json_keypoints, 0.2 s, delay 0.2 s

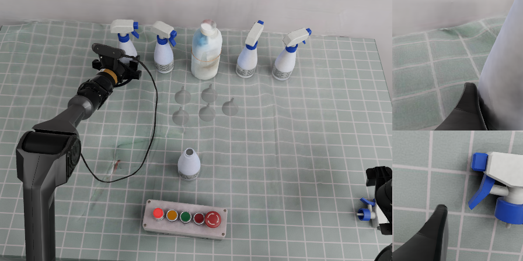R 210 -443 68, 4 -15 -99, -100 -6 -3, 96. L 637 196 44, 89 -25 -38, -27 -96 0, 56. Camera -2 3 861, 44 -2 -90, 2 -100 3
{"right": {"points": [205.4, -425.6, 187.0, 268.2, -439.6, 70.3, 152.4, -446.9, 66.5]}, "left": {"points": [530.1, 226.3, 88.6, 627.0, 159.7, 43.5, 647.5, 232.8, 43.5]}}

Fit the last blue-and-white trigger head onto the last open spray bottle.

{"right": {"points": [203.6, -438.0, 183.9, 262.4, -456.8, 65.6, 145.7, -456.6, 65.2]}, "left": {"points": [532.1, 228.3, 89.9, 630.5, 166.0, 46.4, 648.7, 228.5, 46.7]}}
